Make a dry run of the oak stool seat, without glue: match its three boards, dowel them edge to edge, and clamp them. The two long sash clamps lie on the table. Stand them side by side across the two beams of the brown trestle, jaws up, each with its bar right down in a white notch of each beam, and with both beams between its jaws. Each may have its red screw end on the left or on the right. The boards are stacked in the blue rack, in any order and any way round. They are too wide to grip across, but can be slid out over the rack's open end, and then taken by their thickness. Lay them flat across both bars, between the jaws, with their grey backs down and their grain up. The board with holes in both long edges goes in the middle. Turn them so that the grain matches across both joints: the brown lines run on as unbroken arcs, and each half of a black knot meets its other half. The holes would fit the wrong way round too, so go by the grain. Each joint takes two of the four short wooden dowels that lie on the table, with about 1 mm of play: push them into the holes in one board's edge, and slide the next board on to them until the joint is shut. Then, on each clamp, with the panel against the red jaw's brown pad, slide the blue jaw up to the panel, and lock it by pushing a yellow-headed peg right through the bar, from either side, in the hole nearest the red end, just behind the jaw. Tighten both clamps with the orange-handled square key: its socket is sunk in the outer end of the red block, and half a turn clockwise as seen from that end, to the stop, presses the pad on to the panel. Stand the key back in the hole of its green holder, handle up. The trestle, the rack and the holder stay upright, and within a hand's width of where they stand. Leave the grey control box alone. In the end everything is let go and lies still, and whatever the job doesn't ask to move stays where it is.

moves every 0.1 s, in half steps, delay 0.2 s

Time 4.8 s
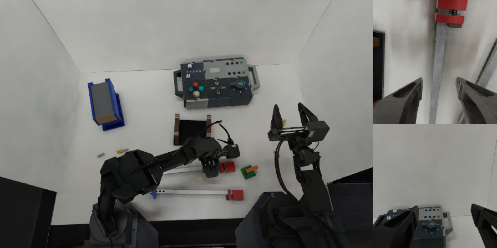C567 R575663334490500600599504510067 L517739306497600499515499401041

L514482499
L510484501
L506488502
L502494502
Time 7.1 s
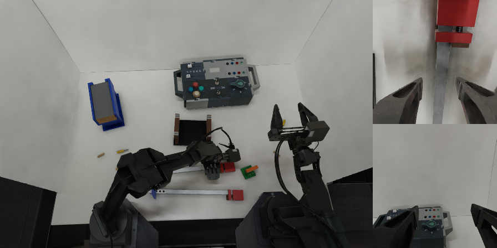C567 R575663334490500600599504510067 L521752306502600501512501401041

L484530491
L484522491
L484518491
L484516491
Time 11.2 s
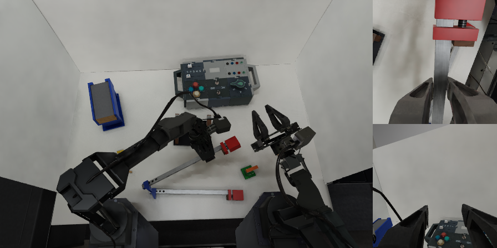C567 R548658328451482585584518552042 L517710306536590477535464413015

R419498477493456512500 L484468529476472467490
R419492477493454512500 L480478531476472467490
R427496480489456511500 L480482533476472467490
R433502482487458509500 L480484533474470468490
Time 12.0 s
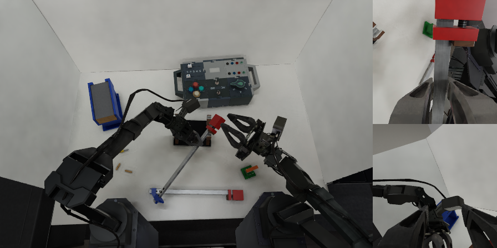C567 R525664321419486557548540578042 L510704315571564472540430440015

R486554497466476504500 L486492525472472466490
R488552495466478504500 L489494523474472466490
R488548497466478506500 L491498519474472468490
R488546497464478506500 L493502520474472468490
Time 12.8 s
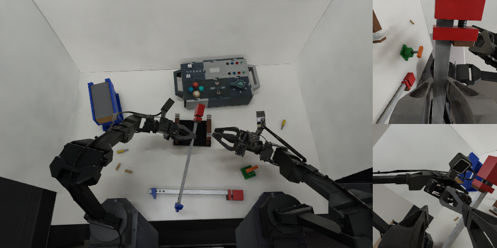C567 R520685319406502534523578558042 L506705321595527486523405477015

R490538497465478508500 L495498512474472466490
R492538500465480508500 L495496512476472467490
R492536498466480506500 L496494508485482477490
R492534498466478506500 L498494504493490488490
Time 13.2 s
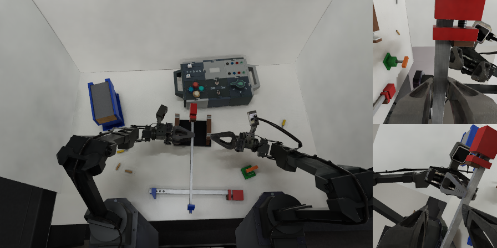C567 R518693318402504521513591539042 L506706323600507500507400495015

R494518498480486505500 L500494502498498494490
R494516500484486505500 L500496502
R494518500482486505500 L500496500
R496518500482486505500 L500494500
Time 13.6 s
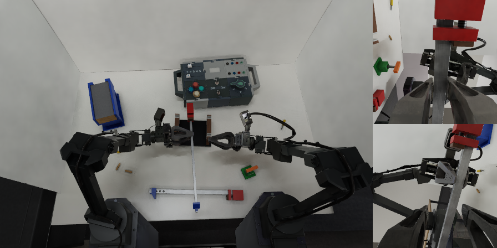C567 R517700317401504510506598520042 L505706324600501506501400501015

R498508500490492503500 L500494500
R498504500494492504500 L500496502
R496504500492492504500
R496506500492492504500
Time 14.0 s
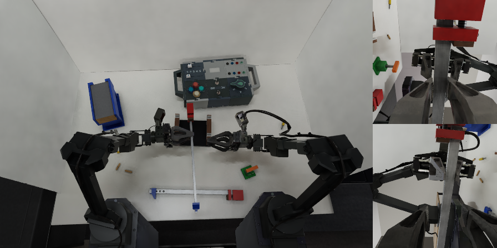C567 R516704317400503502503600508042 L505706323600500505500400501015

R496506500492490504500
R496506500490490505500
R498502500494492504500
hold
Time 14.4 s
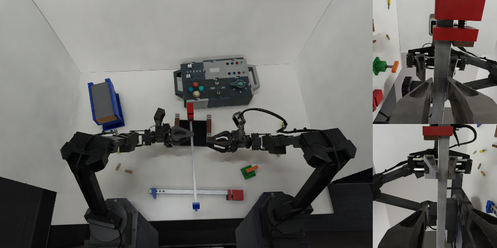C567 R516706316400502497502600500042 L505705323600500505500400501015

R498494500
R500492500
R500492502
R500490502
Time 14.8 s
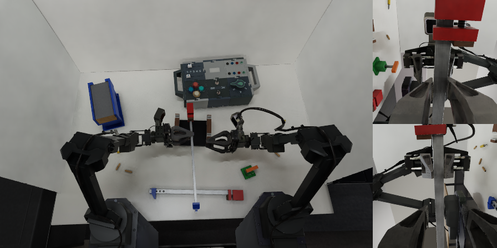C567 R516707316400501495501600497042 L505705324600500505500400500015

R500490502
R500490502
R500492500
R500494500
R500496500
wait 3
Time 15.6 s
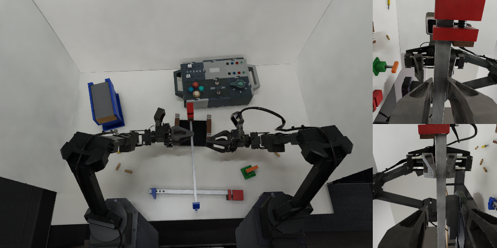C567 R516706316400500495500600498042 L505705324600500505500400500015

hold
R480498501
R460496502
R464498498
R464498496500498498500
R466500500
R464500500
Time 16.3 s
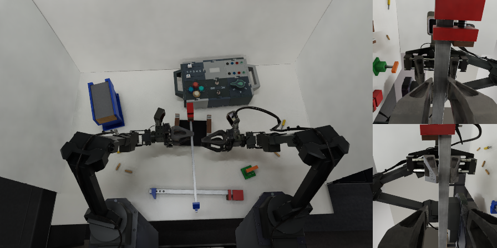C567 R511706317400500495500600500042 L505705324600500505500400500015

R474502498
R480502497
R482504497
R480504497
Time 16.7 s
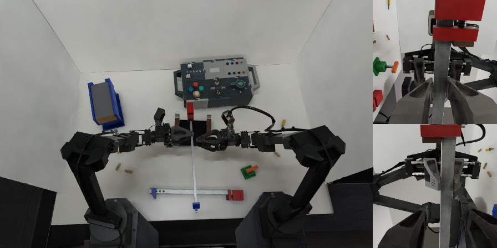C567 R506705317400501495501600501042 L505705324600500505500400500015

R478506497
R478506495
R480508495
R486508497
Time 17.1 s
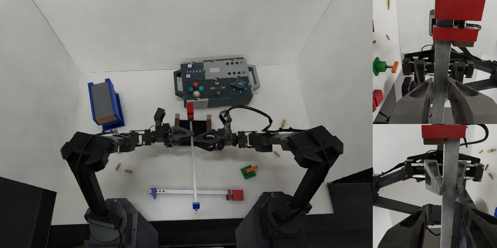C567 R503705317400501495500600501042 L505705324600500505500400500015

R492508498
R496508498
R496510496
R496510496
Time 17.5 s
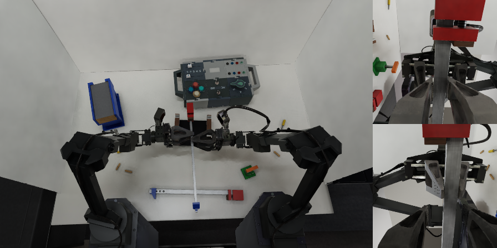C567 R502705317400500495500600501042 L505705324600500505500400500015

R496510496
R496508498
R498504498
hold
hold
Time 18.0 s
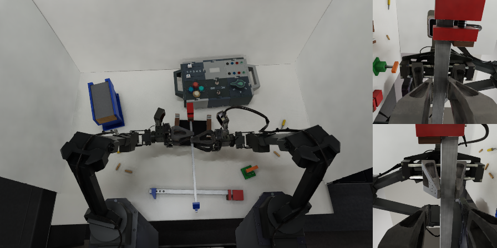C567 R502706317400501495501600500042 L505705324600500505500400500015

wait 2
R500500502500500500460
R500500500502500500460
R500500500500500500472
R500500500500500500485
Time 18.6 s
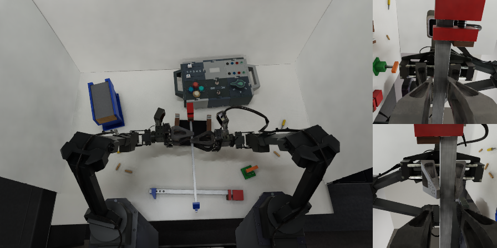C567 R501706317400501495501600499021 L505705324600500505500400500015

R500500500500500500485
R500500500500500500485
L500502500500500500526
L500502498500500500526
L500500500500500500521
hold
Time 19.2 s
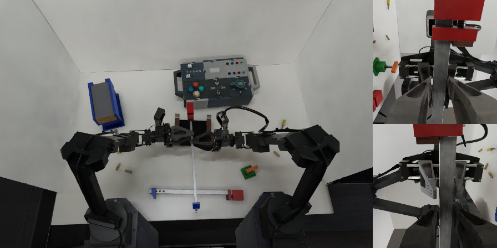C567 R501706317400501495501600499015 L505705324600499505499400500028

hold
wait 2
L476500499
L456502497
L446502499
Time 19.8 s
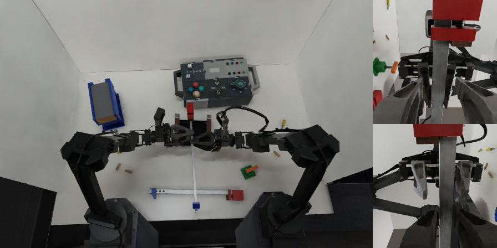C567 R501706317400501495502600499015 L505705324600499505499400500040

L464500496
L472500492
L475498490
L472498492
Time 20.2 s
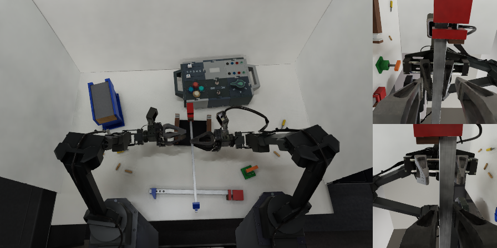C567 R501706317400501495502600499015 L498706324600500505500400500040

L474498494
L478498493
L480498493
L480498493
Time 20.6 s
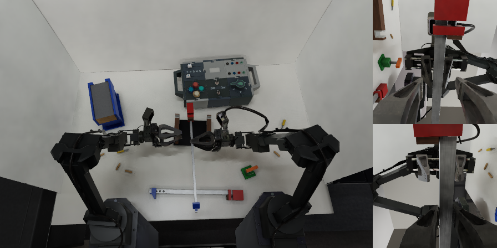C567 R501706317400501495501600499015 L494706324600500505500400500040

L480498493
L486498493
L492498494
L496498494
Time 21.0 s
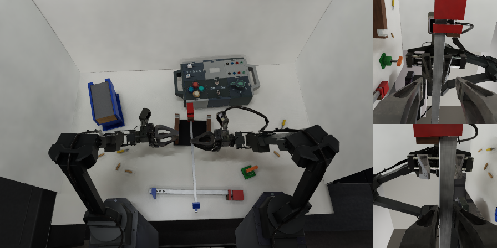C567 R501706317400501495501600499015 L491706324600500505500400500040

L496498494
L496496494
L498498496
hold
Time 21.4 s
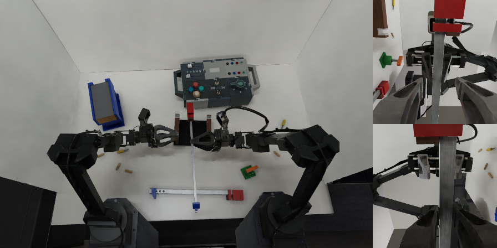C567 R501706317400501495501600499015 L491706323600500505500400500040

hold
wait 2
L466476504
L429452510
L405436516
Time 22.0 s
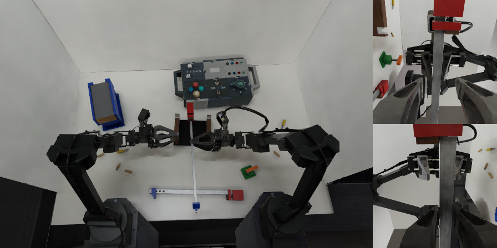C567 R501706317400501495501600499015 L489705322600500504500400501040

L401430520
L405430518
L405430518
L403430518
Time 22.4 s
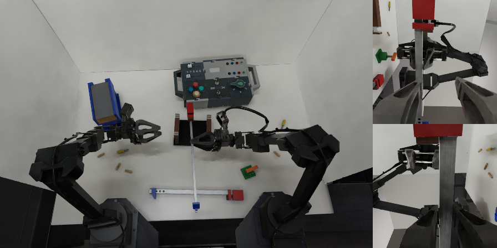C567 R501706317400501495501600499015 L472693325600499506499400502040

L401430518
L435454514
L471478510
L496492506
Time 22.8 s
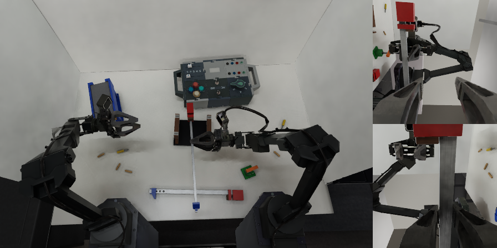C567 R501706317400501495501600499015 L456682327600499506499400501040

L500494508
L500496508
L500496508
L502496506
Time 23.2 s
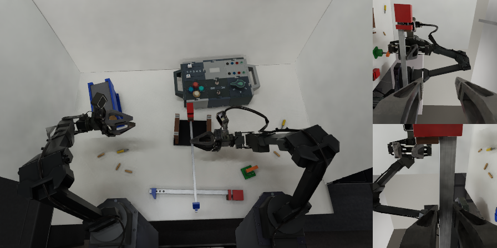C567 R501706317400501495501600499015 L455682327600499506499400501040

L502498502
hold
hold
hold
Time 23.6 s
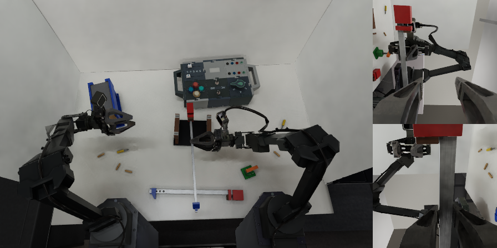C567 R501706317400501495501600499015 L455681327600500506500400501040

R502498504500516500490
R502494508500532500490
R503492510502542500490
R503492512500546500490
R505490518500546500490
R507488520498546500490
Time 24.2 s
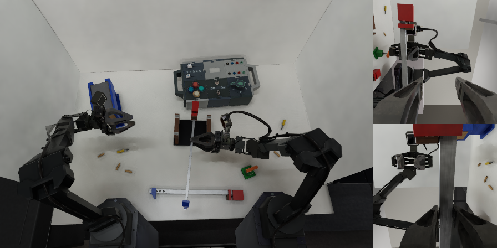C567 R501705318401501513501600500015 L455681327600500506500400501040

R509490525498546500490
R508492527498546500490
R510494533500546500490
R512498537498546500490
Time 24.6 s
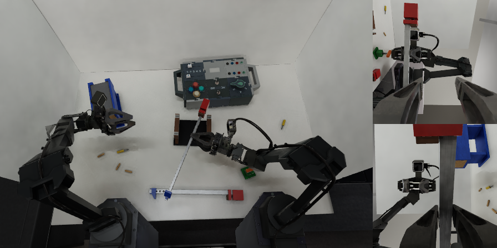C567 R502703323410500543500600500015 L455681327600500506500400501040

R514500541498546500490
R515504545498546500490
R515502551500546500490
R513504557500548500490
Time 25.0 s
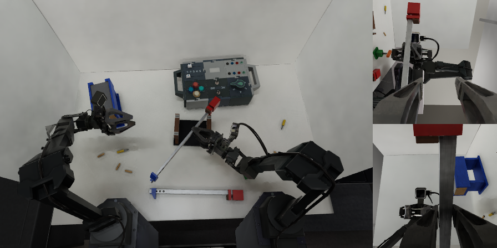C567 R504702330425500566500600500015 L455681327600500506500400501040

R510506561498546500490
R510506563498546500490
R510512563498546500490
R510518563498546500490
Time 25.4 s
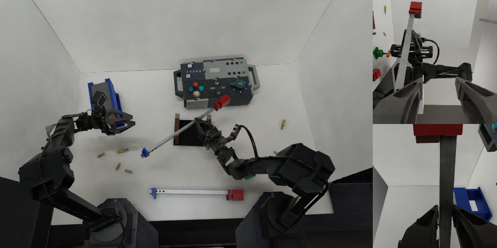C567 R506701339444499583499600501015 L455681327600500506500400501040

R509536553498544500490
R508548543498544500490
R504564532500544500490
R502574526500544500490
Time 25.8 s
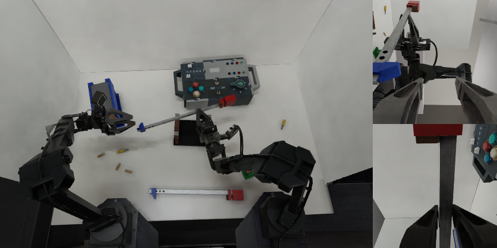C567 R508706351474500596499600500015 L455681327600500506500400501040

R503552514500528500490
R501548510500520500490
R501548512500518500490
R499548512500516498490
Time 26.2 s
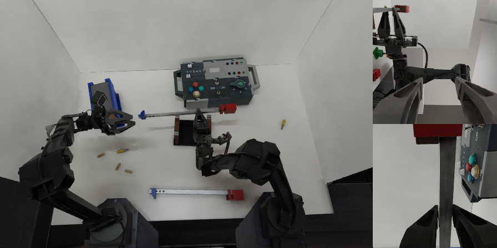C567 R509716354493500600498600500015 L455681327600500506500400501040

R500534508500510498490
R498528506
R498524506502502498490
R498524506
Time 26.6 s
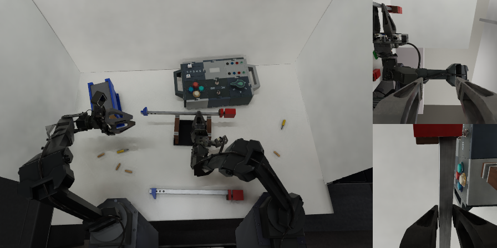C567 R509723356502500600499600500015 L455681327600500506500400501040

R498520506500502500490
R500518506
R500518504
R500518504
